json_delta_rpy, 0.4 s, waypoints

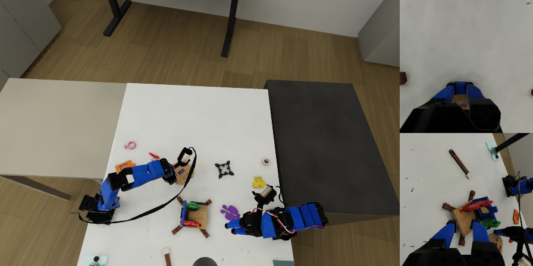R -36 -125 152, -17 73 -66, 39 67 64, 24. L 134 103 13, 0 0 -100, 73 68 0, 15. Camera -90 -19 824, 47 2 -88, 8 -100 2

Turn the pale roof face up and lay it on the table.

{"right": {"position": {"x": 44.4, "y": 65.6, "z": 32.9}, "rotation": {"roll": 8.5, "pitch": -22.9, "yaw": 3.4}}, "left": {"position": {"x": -28.0, "y": -19.1, "z": 70.8}, "rotation": {"roll": -6.5, "pitch": -4.9, "yaw": -11.2}, "grip": 0.00}}
